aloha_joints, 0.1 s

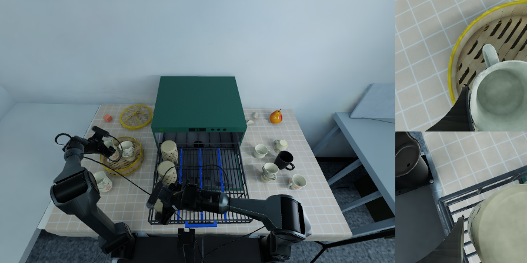R joints 79 99 -81 -5 45 10, 112 135 181, 16 50 -85, 95 -32 0, 84. L joints 33 102 -73 -31 44 76, 397 469 124, 51 -7 -86, -37 -92 -15, 69. Camera -97 12 897, 62 0 -78, 2 -100 2
[0.574, 1.781, -1.269, -0.539, 0.766, 1.320, 0.70, 1.370, 1.730, -1.408, -0.083, 0.777, 0.168, 0.85]

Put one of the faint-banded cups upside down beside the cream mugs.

[0.574, 1.781, -1.269, -0.539, 0.766, 1.320, 0.57, 1.370, 1.732, -1.410, -0.078, 0.790, 0.157, 0.85]
